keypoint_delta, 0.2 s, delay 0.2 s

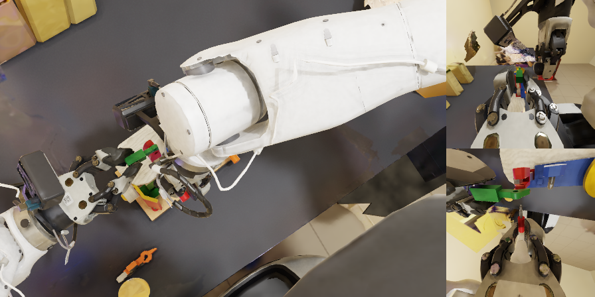R -64 710 134, -23 96 -17, 79 28 54, 12. L -134 685 170, 82 -13 55, 56 -1 -83, 13. Camera 1001, 0 96 27, 100 0 0

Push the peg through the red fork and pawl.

R500500500510503508491496496 L501501499488501518502501496
